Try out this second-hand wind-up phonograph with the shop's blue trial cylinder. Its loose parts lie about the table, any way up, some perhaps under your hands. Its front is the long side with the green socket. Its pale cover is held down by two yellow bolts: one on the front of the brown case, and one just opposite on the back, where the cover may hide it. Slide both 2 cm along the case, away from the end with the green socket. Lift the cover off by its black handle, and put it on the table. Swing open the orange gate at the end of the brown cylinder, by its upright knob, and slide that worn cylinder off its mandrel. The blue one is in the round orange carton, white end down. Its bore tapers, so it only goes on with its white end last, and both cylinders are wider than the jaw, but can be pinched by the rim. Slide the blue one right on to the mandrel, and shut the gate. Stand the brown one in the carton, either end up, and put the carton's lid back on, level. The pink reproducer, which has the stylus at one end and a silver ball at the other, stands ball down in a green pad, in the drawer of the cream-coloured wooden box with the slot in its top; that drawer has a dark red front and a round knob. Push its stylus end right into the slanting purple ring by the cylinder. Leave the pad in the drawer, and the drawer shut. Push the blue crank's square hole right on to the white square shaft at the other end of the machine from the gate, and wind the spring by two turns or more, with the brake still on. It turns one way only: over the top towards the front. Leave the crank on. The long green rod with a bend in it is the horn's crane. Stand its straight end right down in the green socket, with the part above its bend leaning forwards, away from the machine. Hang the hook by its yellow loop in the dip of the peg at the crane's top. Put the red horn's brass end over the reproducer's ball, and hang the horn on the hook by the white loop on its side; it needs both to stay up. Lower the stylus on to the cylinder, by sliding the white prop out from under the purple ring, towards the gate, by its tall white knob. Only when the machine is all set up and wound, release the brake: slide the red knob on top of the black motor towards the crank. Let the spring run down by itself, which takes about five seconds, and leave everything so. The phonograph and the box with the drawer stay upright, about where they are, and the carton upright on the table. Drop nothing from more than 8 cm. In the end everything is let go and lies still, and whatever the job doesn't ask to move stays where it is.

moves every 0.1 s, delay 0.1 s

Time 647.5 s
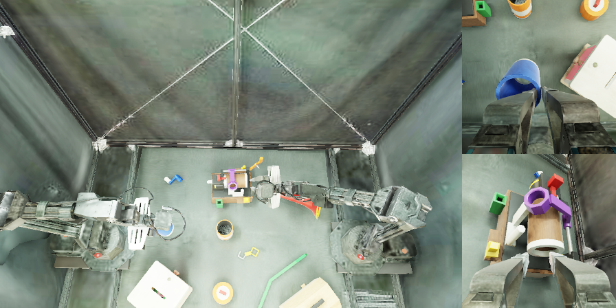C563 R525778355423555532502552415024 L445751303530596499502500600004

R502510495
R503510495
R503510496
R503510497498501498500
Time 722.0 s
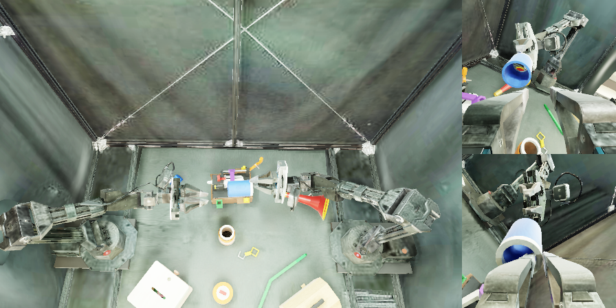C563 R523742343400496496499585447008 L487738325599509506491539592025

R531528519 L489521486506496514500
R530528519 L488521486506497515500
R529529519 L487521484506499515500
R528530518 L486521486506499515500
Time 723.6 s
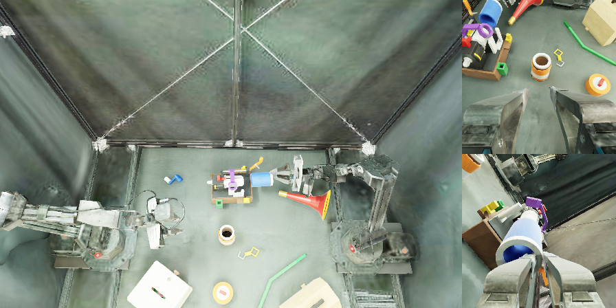C563 R543777364400501495503586449008 L466753308573568509483505598025

R491500498 L495499498501502506500
R492500498 L495500498500501506500
R492500498 L495500498500501506500
R493500499 L496499498501501506500
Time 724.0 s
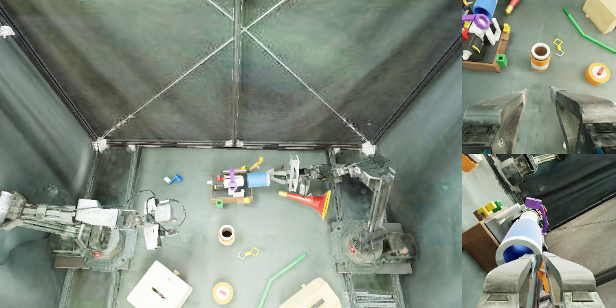C563 R539777364400500495503586450008 L463753308568573508485504599025

R496500499 L499499499501501504500
hold
L503500500
L503500501
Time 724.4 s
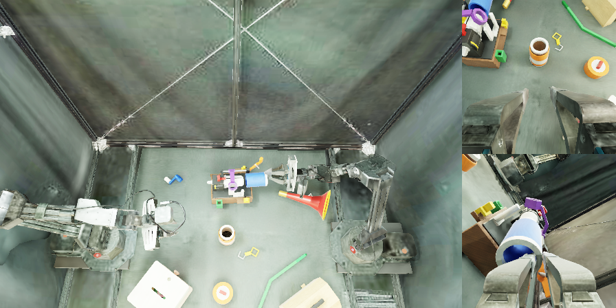C563 R538777364400500495503586450008 L461753307565576507486503599025

R501499498 L503500501
R501499498 L503500501
hold
hold
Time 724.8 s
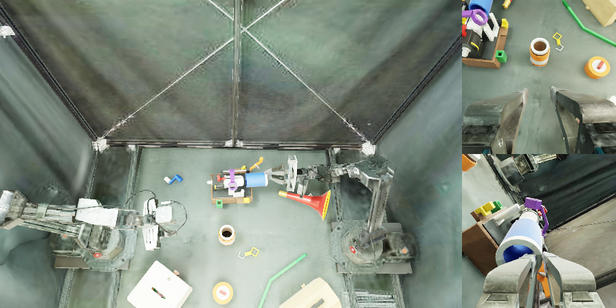C563 R538777364400500495503586450008 L462753307564576507486502599025

hold
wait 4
R497498499501502500506
R495498497501503499500
R494499497501503499500
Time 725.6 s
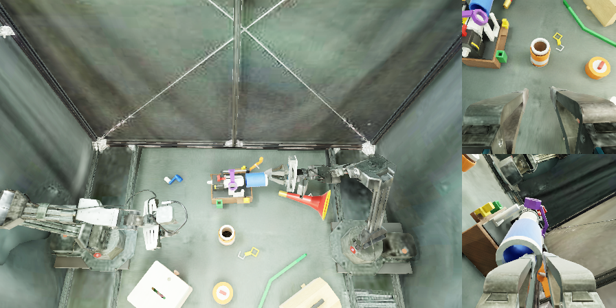C563 R538776364400501496502586449008 L462753307564576508486502599025

R495500498
R497500499501502499500
hold
hold
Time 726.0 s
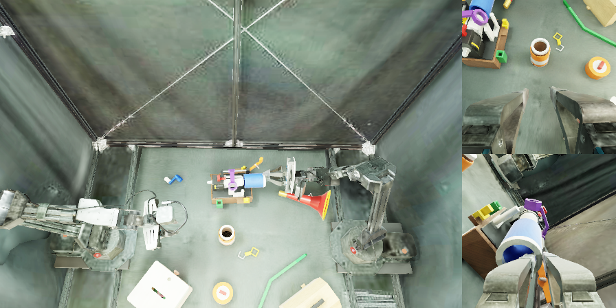C563 R536776363400502499502586449008 L462753307564576508486502599025

hold
hold
hold
hold
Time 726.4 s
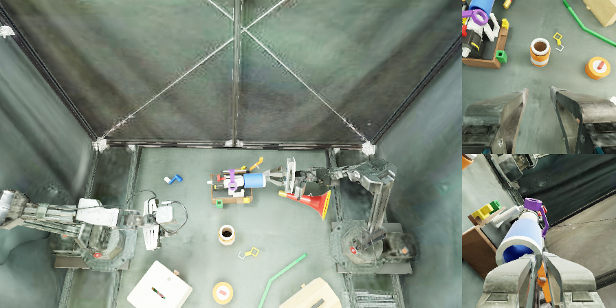C563 R536776363400502499502587450008 L462753307564576508486502599025

R497499502
R495499503
R493500502
R491500502
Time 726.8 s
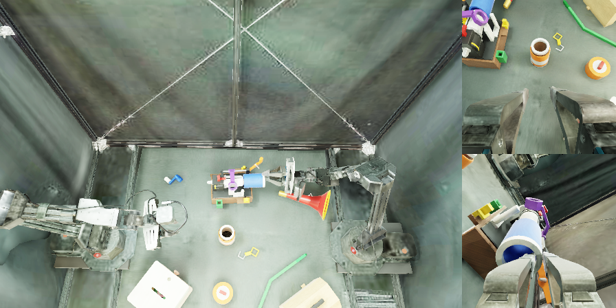C563 R535776363400502499502587450008 L462753307564576508486502599025

R491501502
R491502502
R491503502
R492503502
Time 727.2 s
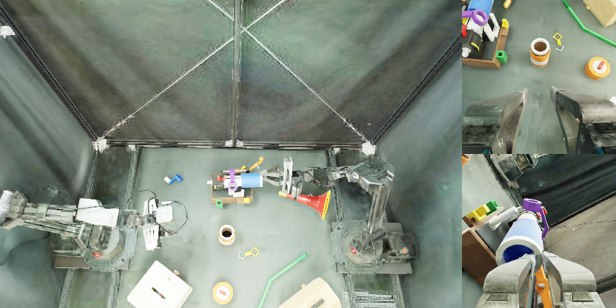C563 R533776363400502499502587451008 L462753307564576508486502599025

R491503502
R491503502
R491503501
R491503501
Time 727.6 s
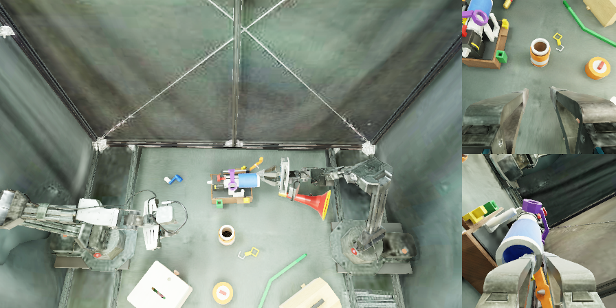C563 R530776363400502499502587451008 L462753307564576508486502599025

R491503502
R492503502
R492503502
R491502502
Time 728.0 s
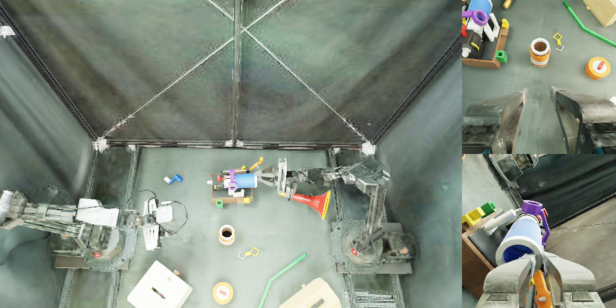C563 R528776363400502499502587451008 L462753307564576508486502599025

R491502502
R491502501
R491501500
R493501499
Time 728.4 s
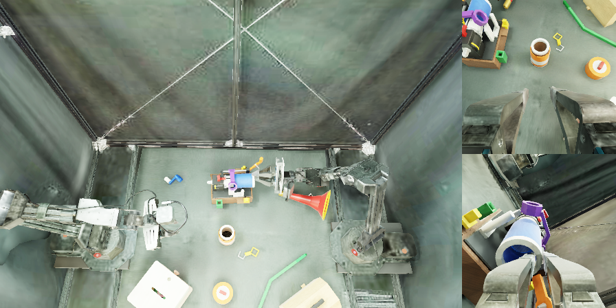C563 R525776362400502500502587451008 L462753307564576508486502599025

R495500500
R496500501
R497501501
R497501500
R497501500
R498501500
